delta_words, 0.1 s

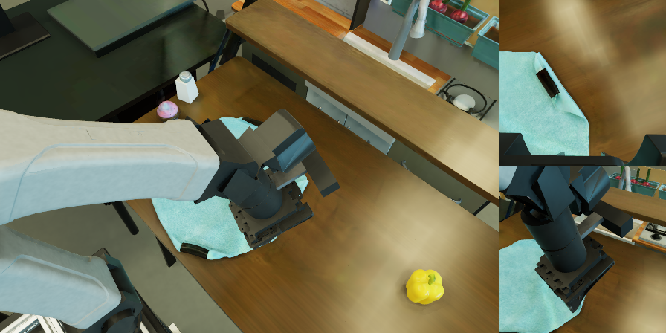R 13 559 249, 35 92 17, 40 2 -91, 43. Camera 619, 0 83 55, 100 0 0

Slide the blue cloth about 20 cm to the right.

R left 8 down 10 near 6 tipnear 1 close 1
